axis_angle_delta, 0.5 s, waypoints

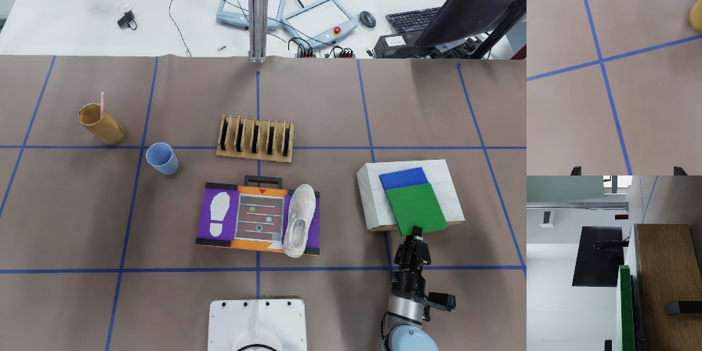R 289 -429 105, 95 -32 0, -1 0 -100, 29. L 437 797 240, 8 -4 -100, -26 -97 2, 88. Camera 191 -3 820, 35 -2 -94, -2 -100 2

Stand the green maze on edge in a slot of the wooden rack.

right position: 0.2 -0.1 0.1; gripper: 0.0
left gripper: 4.2
